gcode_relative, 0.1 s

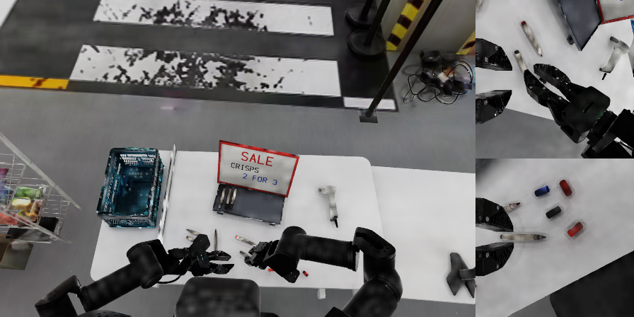R 325 -95 50, 19 28 -94, -83 55 0, 15. L 289 -8 97, 13 -78 -62, -88 -37 29, 29. Camera 35 -28 1380, 48 0 -88, 2 -100 2

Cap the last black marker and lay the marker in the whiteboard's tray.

T1 G91 G1 X0.0 Y0.0 Z0.0 A0.0 B0.0 C0.0 S16.1
T2 G91 G1 X0.0 Y0.0 Z0.0 A0.0 B0.0 C0.0 S30.0
